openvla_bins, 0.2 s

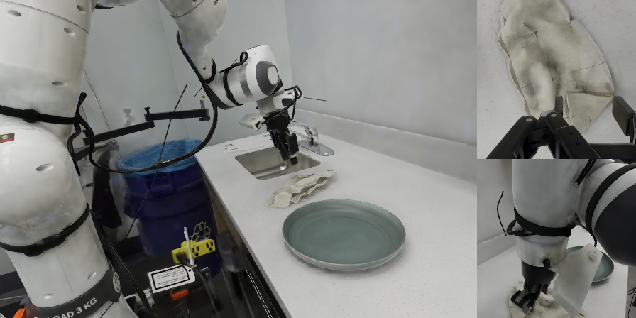R 160 3 899, 32 90 30, -29 -21 93, 55. Camera 404, -16 -94 -31

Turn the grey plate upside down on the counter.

122 121 107 116 132 121 143
